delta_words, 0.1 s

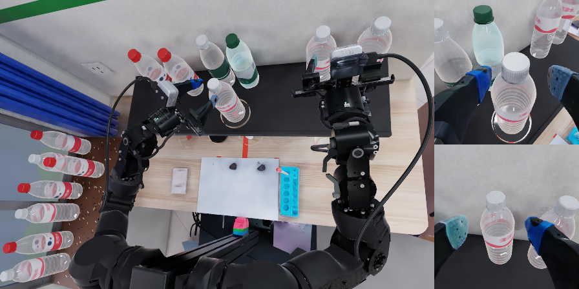R 73 484 286, -2 25 97, 100 -1 2, 56. L -199 509 264, 73 26 63, 65 0 -76, 55. Camera 897, -32 92 23, 95 33 0

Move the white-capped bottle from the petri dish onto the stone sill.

R right 0 tipaway 0 open 1 L right 15 down 9 away 15 tipnear 1 close 10
